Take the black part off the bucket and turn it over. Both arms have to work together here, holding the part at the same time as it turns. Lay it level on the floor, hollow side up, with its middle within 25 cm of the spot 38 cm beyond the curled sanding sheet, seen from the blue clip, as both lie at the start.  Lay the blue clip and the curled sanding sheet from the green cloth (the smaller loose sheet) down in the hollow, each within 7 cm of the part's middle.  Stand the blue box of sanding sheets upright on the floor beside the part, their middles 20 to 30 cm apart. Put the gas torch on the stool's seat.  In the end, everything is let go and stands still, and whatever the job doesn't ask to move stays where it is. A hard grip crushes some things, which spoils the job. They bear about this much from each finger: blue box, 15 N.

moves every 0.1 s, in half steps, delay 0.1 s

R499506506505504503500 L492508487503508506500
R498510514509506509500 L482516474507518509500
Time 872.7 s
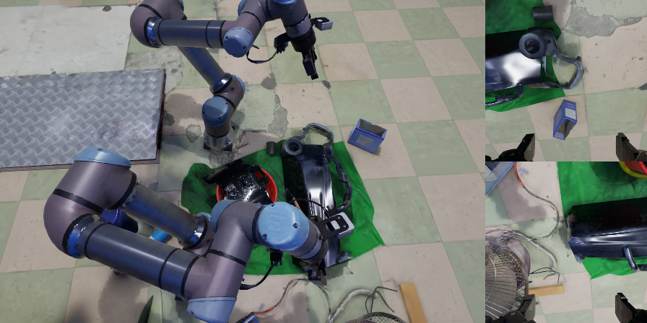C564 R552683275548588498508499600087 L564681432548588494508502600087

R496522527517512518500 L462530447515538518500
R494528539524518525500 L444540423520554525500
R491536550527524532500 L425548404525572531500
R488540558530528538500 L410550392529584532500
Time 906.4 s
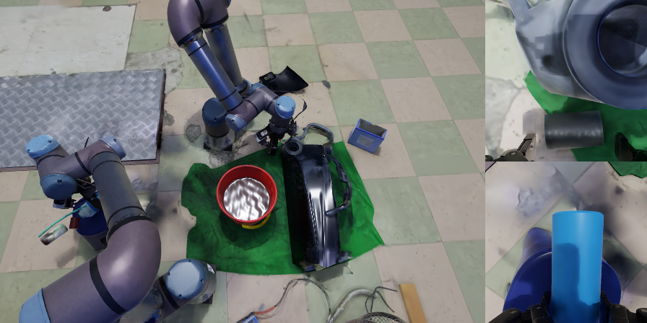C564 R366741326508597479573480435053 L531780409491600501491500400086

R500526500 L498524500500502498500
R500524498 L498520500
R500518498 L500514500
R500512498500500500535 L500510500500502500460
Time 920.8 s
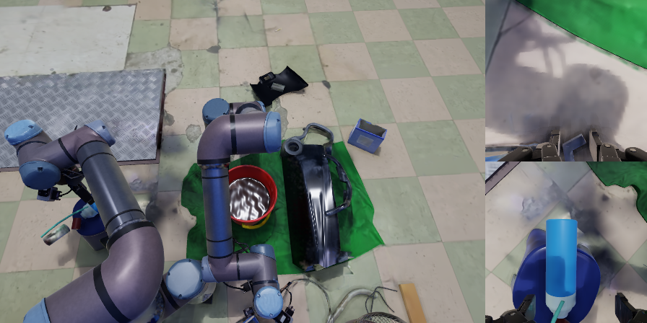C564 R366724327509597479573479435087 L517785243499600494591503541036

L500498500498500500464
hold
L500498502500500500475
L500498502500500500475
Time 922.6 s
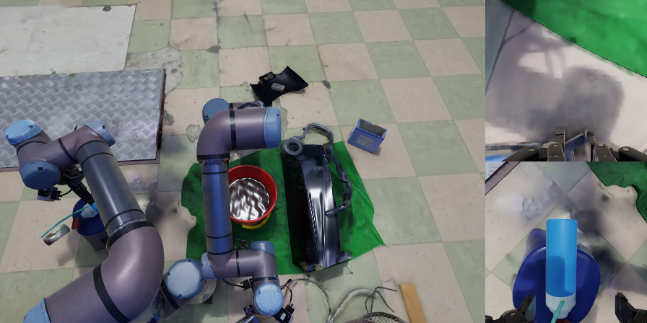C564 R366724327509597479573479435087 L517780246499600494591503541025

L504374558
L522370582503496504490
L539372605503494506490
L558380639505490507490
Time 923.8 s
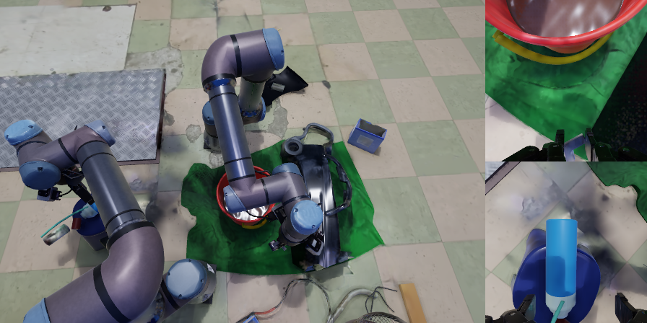C564 R366724327509597479573479435087 L535742296493600497585507552025

L563468729505480507490
L558478732505478507490
L552486733503478508490
L546494734503476508490
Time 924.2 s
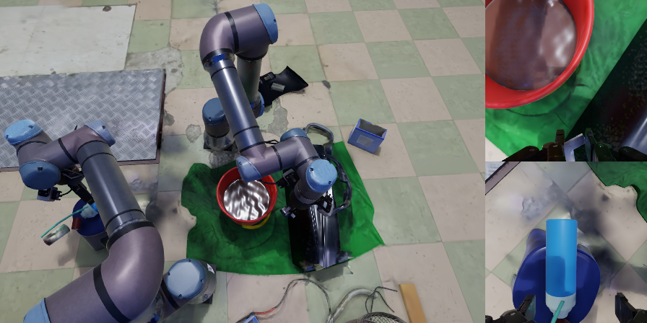C564 R366724327509597479573479435087 L543738323491600499580508559025

L540502735503476508490
L532510736503474508490
L526516737503472508490
L520524738501470506490
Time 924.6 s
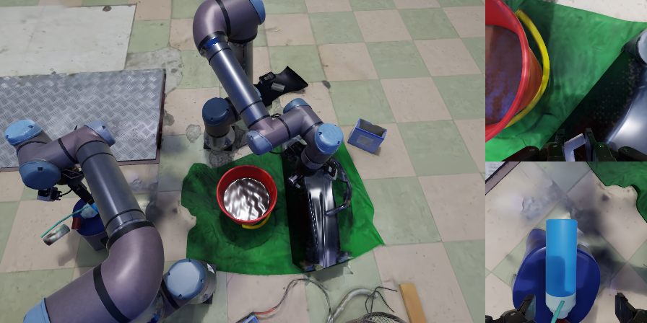C564 R366724327509597479573479435087 L549737351488599499574510567025

L514530736501468506490
L506536738501466504490
L500540736501464504490
L492544736501462504490
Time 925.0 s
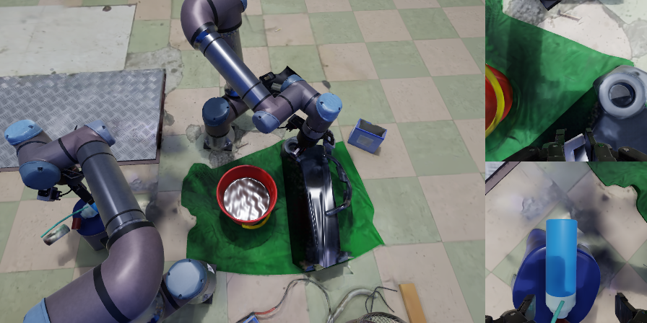C564 R366724327509597479573479435087 L551740380486599497564511576025

L487548734498460502490
L479550733498458500490
L475552732498456498490
L469554731499454496490
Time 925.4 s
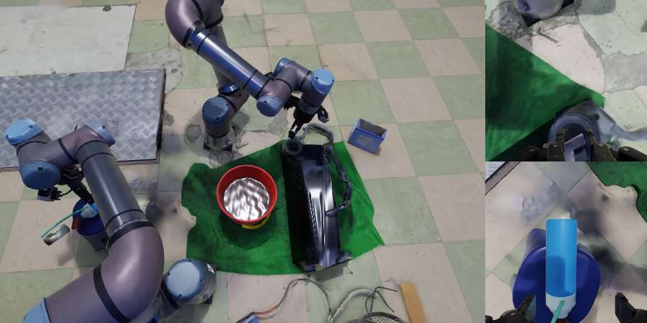C564 R366724327509597479573479435087 L551746408485599495550512586025

L464554729499450496490
L460554728501448494490
L456552729501446492490
L452548729503444490490
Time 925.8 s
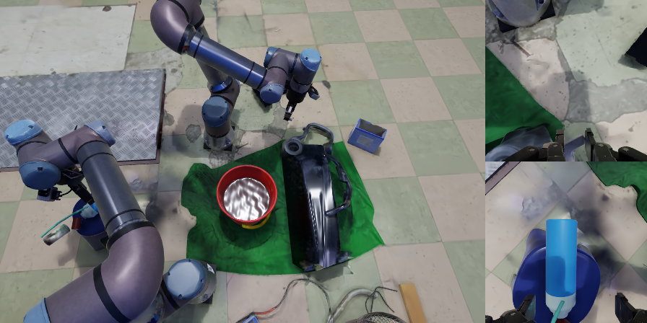C564 R366724327509597479573479435087 L547752436488599492532512594025

L448546730504444487490
L442542729506442485490
L436538729508442485490
L433536720510446484490
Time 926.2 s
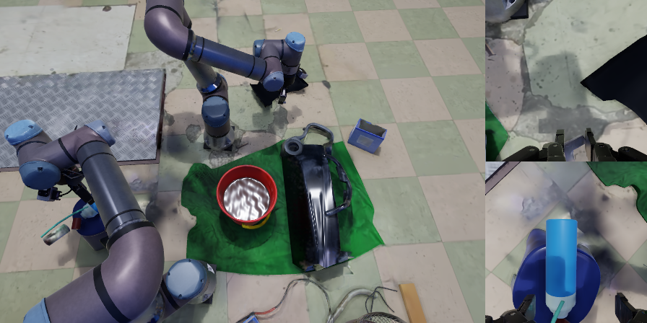C564 R366724327509597479573479435087 L542757463496599491510509599025

L431532710512448486490
L440552672510458488490
L447572637511466490490
L463598590507478495490
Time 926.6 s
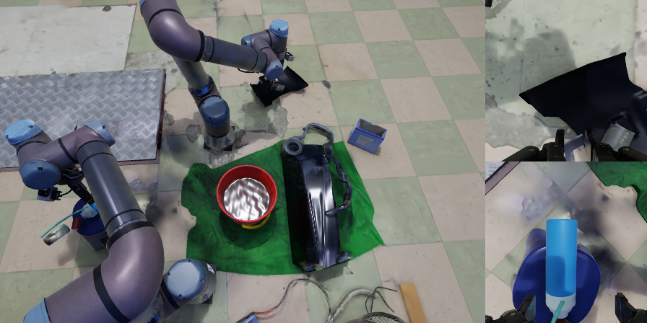C564 R366724327509597479573479435087 L535761488503600495489505599025

L475618554506486497490
L486610528502492498490
L492596513
L495566505500498500514
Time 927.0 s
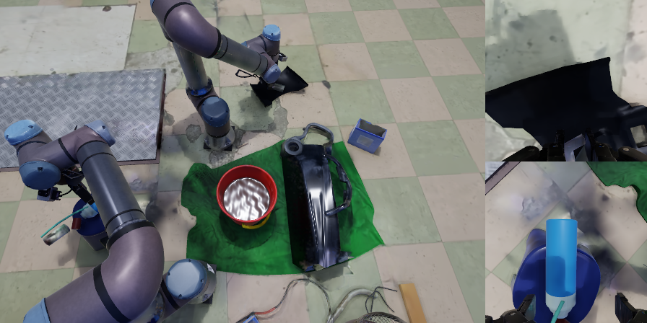C564 R366724327509597479573479435087 L532773497506600498482503598025

L496542501500500500514
L496524501500500500514
L496512501500500500514
L498508500500500500514
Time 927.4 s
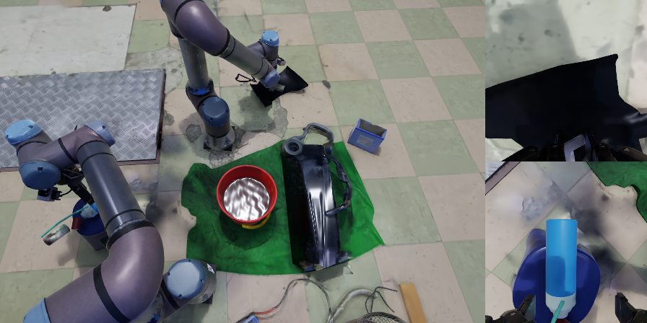C564 R366724327509597479573479435087 L531780497506600498481503598032

L498504498
hold
hold
hold
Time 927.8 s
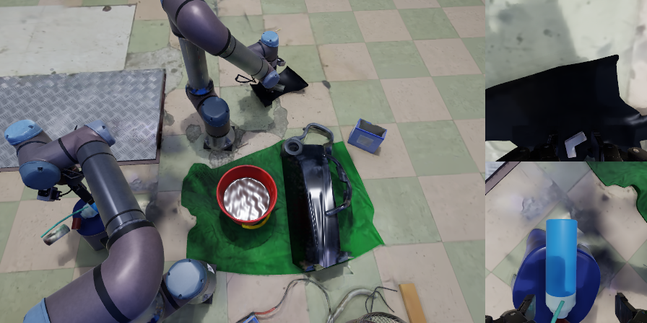C564 R366724327509597479573479435087 L531780497506600498481503598039

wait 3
L500476500
L500452500
L517422491500504502538
L534396483499510504538
L577402457497522508538
L612414433498532512538
